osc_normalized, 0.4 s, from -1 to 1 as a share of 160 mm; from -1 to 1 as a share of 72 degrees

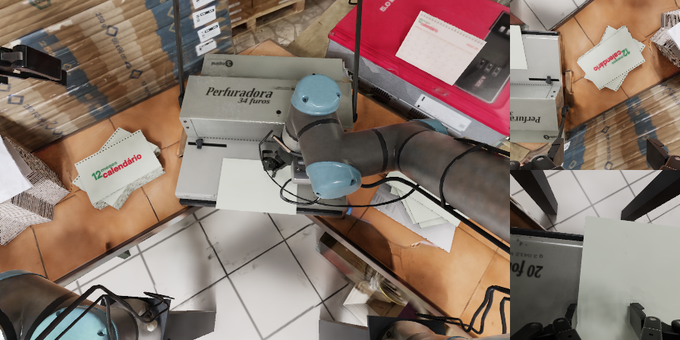R 394 -32 69, 0 11 -99, -9 99 11, 61. L 372 371 421, 45 3 -89, -3 100 2, 87. Camera 76 -3 768, 42 7 -91, 7 -100 -4

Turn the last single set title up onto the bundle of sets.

[-0.012, 0.123, -0.001, 0.000, 0.000, 0.000, -0.38, 0.000, 0.000, 0.000, 0.000, 0.000, 0.000, -0.99]
